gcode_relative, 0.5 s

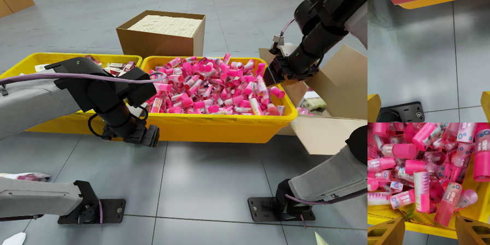R 309 -291 283, 30 5 -95, 15 -99 0, 48. L 162 158 183, 16 -3 -99, -18 -98 0, 94. Camera -87 13 566, 64 -1 -77, -1 -100 0

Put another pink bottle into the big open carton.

T1 G91 G1 X19.2 Y14.4 Z-55.7 A-0.8 B6.1 C-0.6 S47.5
T2 G91 G1 X0.0 Y0.0 Z0.0 A0.0 B0.0 C0.0 S94.2
